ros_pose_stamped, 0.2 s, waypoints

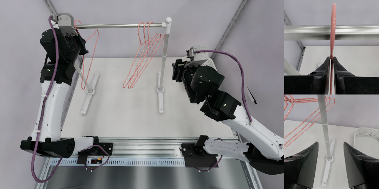R 276 -135 439, 99 14 -2, 14 -99 2, 46. L 404 299 462, 100 1 -8, 1 -100 0, 5. Camera -121 11 851, 51 2 -86, 1 -100 -2
right_pose: {position: {x: 0.2763, y: -0.1345, z: 0.4388}, orientation: {x: -0.710, y: -0.057, z: -0.700, w: 0.045}}
right_gripper: {position: 0.0459}
left_pose: {position: {x: 0.4042, y: 0.2986, z: 0.4625}, orientation: {x: -0.734, y: -0.006, z: -0.679, w: 0.004}}
left_gripper: {position: 0.0046}

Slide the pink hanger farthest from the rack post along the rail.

right_pose: {position: {x: 0.2763, y: -0.1345, z: 0.4386}, orientation: {x: -0.711, y: -0.058, z: -0.699, w: 0.044}}
right_gripper: {position: 0.0466}
left_pose: {position: {x: 0.3978, y: 0.3190, z: 0.4528}, orientation: {x: -0.740, y: -0.018, z: -0.673, w: 0.015}}
left_gripper: {position: 0.0000}
